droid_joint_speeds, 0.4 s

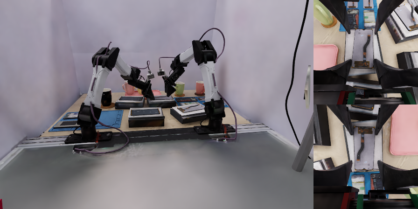R joints 13 115 93 -53 -39 -71, 397 -129 92, 3 65 -76, 100 -3 2, 85. L joints -27 123 86 -10 54 43, 399 -33 70, -2 -90 -44, -100 2 0, 75. Camera -662 72 419, 93 -11 -36, -12 -99 0

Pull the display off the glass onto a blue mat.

[0.00, -0.01, -0.01, 0.02, -0.01, 0.01, 0.00, 0.00, 0.01, 0.02, -0.01, 0.00, 0.00, 0.28]
